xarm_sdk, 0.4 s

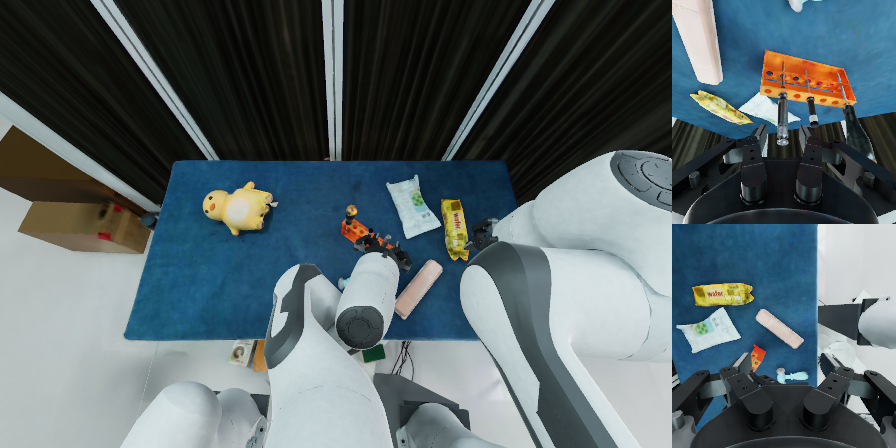R 333 -246 314, 1 0 -100, -100 1 -1, 85. L 433 -108 169, 66 -24 -71, 35 94 1, 42. Camera 193 5 829, 39 2 -92, 6 -100 0
right.set_servo_cartesian([333.3, -245.6, 314.1, -179.2, -0.1, -90.8])
right.set_gripper_position(850)
left.set_servo_cartesian([432.5, -108.0, 169.0, 179.0, 44.9, 158.7])
left.set_gripper_position(421)

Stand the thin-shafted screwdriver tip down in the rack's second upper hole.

left.set_servo_cartesian([432.1, -107.7, 179.8, 178.9, 44.9, 158.6])
left.set_gripper_position(430)
